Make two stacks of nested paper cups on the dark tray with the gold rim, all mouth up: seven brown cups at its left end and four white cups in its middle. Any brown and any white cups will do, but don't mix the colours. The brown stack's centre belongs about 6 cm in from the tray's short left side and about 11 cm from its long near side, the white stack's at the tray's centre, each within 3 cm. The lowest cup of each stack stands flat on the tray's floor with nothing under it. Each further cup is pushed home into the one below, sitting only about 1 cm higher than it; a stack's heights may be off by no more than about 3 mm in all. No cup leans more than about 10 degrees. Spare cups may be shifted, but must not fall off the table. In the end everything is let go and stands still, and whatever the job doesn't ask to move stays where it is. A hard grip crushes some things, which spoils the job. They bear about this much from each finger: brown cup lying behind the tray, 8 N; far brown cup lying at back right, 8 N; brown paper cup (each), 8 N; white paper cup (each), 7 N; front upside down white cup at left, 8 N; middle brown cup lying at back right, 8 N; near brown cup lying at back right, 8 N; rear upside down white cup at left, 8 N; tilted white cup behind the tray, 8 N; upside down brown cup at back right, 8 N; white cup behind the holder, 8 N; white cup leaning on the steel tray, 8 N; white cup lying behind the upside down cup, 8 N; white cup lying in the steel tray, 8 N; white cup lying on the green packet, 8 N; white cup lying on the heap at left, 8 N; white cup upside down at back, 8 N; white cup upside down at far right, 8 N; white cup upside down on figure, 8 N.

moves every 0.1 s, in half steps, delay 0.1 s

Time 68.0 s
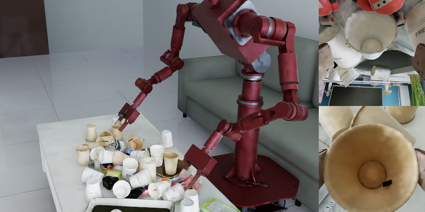C520 R435722758439574471457500590071e526641828 L524719607442576470550504413074e619631592

R502484501
R504480501
R503478503
R503476503
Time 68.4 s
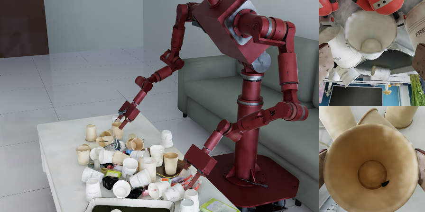C520 R436718758439574471457500590071e526641829 L524719607442576470550504413074e619631592

R504476501
R506476502
R503476503
R499476502
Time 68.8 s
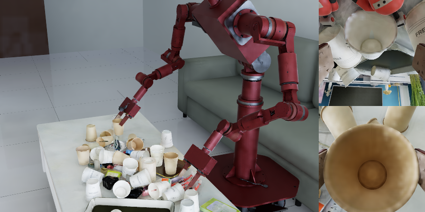C520 R436712758439574471457500590071e527641832 L524719607442576470550504413074e619631592

R500476500
R500476500
R500476500
R499474502
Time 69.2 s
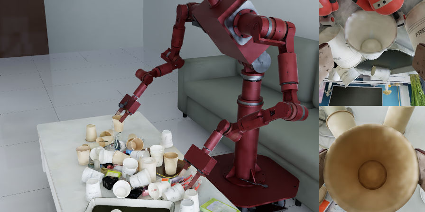C520 R436707758439574471457500590071e527640833 L524719607442576470550504413074e619631592

R499474502
R500476500
R500486500
hold
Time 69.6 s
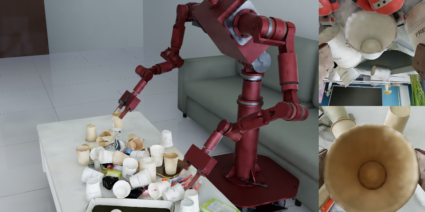C520 R436702758439574471457500590071e526640835 L524719607442576470550504413074e619631592

hold
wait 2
R507494462497492503500e500504483
R526472363490472509500e495510443
R553434255484450520500e486510399
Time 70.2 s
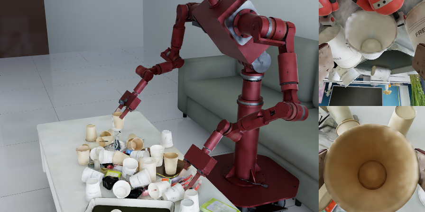C520 R438701751440572467452500588071e526640831 L524719607442576470550504413074e619631592

R580390193478436532500e481504372
R551424319486462521500e489500424
R563406327485464522500e489492424
R588378292483454534500e487486406
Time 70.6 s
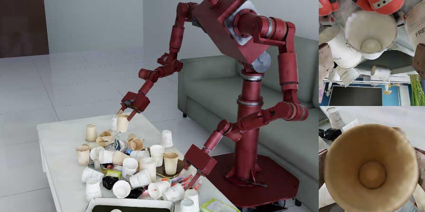C520 R451683702446556438424498564071e523641812 L524719607442576470550504413074e619631592

R574388337483466528500e489486426
R528458440494486511500e496494471
R504492489
hold
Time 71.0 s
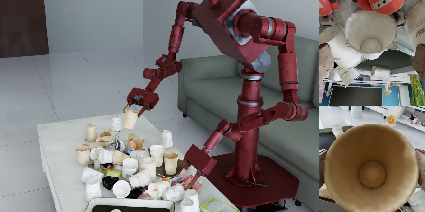C520 R462667676452543424413490549071e522639800 L524719607442576470550504413074e619631592

hold
hold
R526522488506498496500e512500485
R594572458519490483500e531498456
R670610430529478474500e547492428
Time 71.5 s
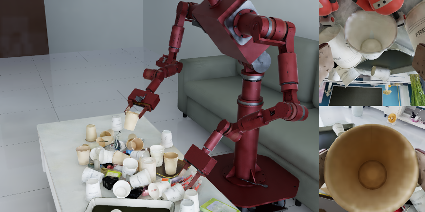C520 R467672674455548425412491547071e524639797 L524719607442576470550504413074e619631592

R715612423534470472500e557484414
R705584438532470477500e553480419
R636548466522480487500e536484449
R554514486508492495500e515492478
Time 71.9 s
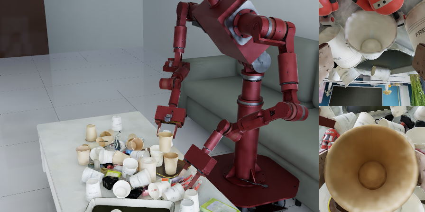C520 R507692661479570432404499528071e533636782 L524719607442576470550504413074e619631592

R509502499
hold
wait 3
R500506500498502499500
R498512499497504497500
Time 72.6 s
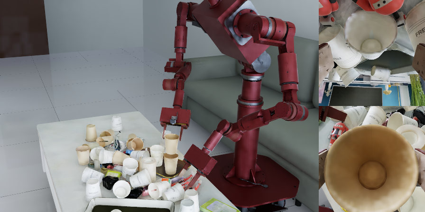C520 R511694660482572433403500526071e535636780 L524719607442576470550504413074e619631592

R496512501496506494500
R496512501496506494500
R499514502
R500514500e483498500
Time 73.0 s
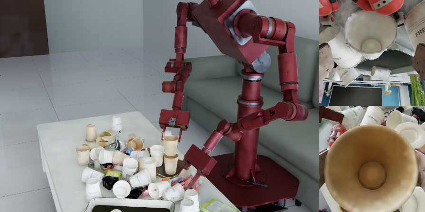C520 R510696660481571432404503529071e535636780 L524719607442576470550504413074e619631592

R500518500e482496498
R498520499
R500522500
R500522500
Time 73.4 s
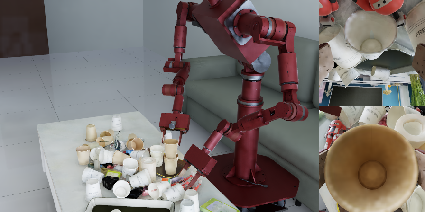C520 R511701661482571432405504530071e534636780 L524719607442576470550504413074e619631592

R500520500
R500520500
R498520499
R501518498e486494493
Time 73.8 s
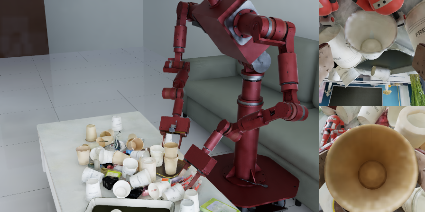C520 R511706661482571432405504530071e533635779 L524719607442576470550504413074e619631592

R501510498e487494495
R498510499
R500514500
R500514500
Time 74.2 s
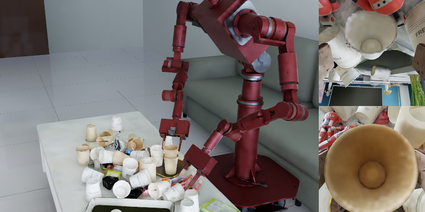C520 R510709661482571432405504530071e531634778 L524719607442576470550504413074e619631592

R501510498
R501508498
R500504500500500500514
hold
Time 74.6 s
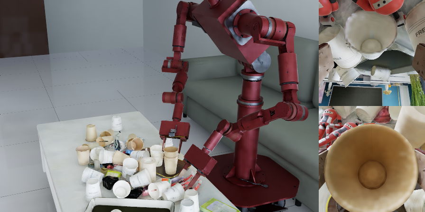C520 R511711661482571432405504530072e531634777 L524719607442576470550504413074e619631592

hold
hold
hold
hold
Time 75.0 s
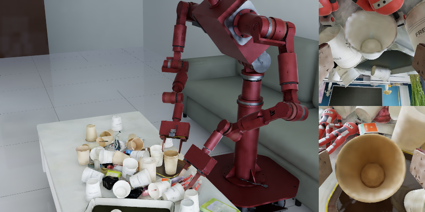C520 R511711661482571432405504530074e531634777 L524719607442576470550504413074e619631592

R501498503
R501496504
R502490505
R502484507
R503480510
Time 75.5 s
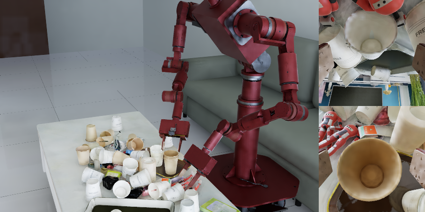C520 R510709661481571432405503529074e531634779 L524719607442576470550504413074e619631592

R503478510
R502488505e490502509
Re489498502
hold
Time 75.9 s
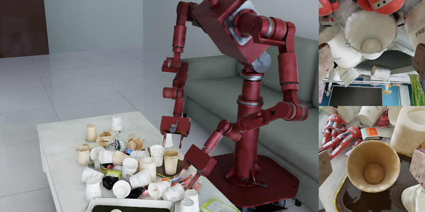C520 R511705662482571432405504530074e531636782 L524719607442576470550504413074e619631592

hold
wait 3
R490494503504496506500e498500499
R464480510513488522500e490498498
R433462520522480538500e480494497
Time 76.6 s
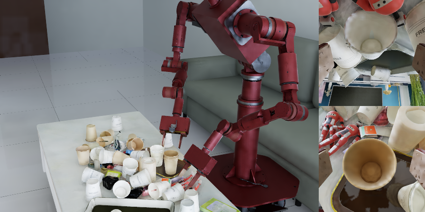C520 R509705663480572434404499527074e530635781 L524719607442576470550504413074e619631592

R411448529530476547500e475494497
R403440537534478548500e474492497
R416444538530484541500e477494498
R446462527518492526500e485496499
